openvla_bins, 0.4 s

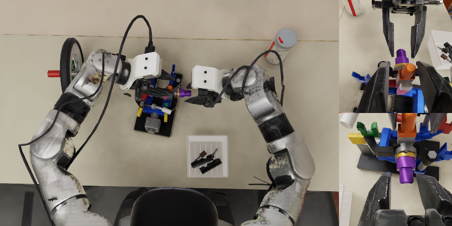R 50 -44 879, -73 14 67, 3 -97 24, 28. L 1 -59 844, 85 20 49, -6 96 -29, 28. Camera 938, 0 -25 -97

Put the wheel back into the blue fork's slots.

141 125 115 129 127 131 90 107 124 116 130 128 121 145
